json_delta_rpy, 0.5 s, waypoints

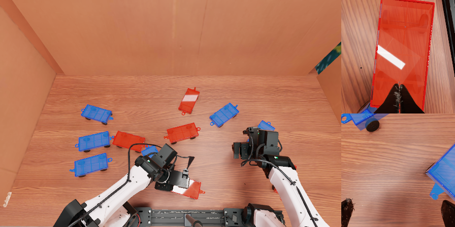R 282 -258 100, 51 6 -86, 7 -100 -3, 97. L 133 57 79, -9 -41 -91, -98 19 2, 0. Camera 17 54 890, 48 2 -88, 1 -100 -2

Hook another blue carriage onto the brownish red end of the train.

{"right": {"position": {"x": 95.6, "y": -124.3, "z": 9.1}, "rotation": {"roll": -0.6, "pitch": 3.5, "yaw": -37.3}, "grip": 1.00}, "left": {"position": {"x": -0.9, "y": -0.9, "z": 0.3}, "rotation": {"roll": -0.5, "pitch": 0.1, "yaw": -0.4}}}
